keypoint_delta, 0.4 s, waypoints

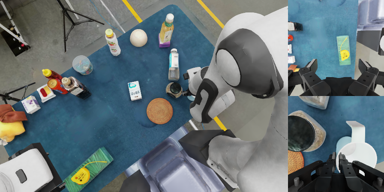R 260 892 205, 6 100 1, 97 -6 24, 6. L -243 471 -102, 0 100 1, 59 1 -81, 85. Camera 985, 0 98 21, 100 0 0

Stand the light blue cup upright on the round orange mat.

R489434496506501502496501495
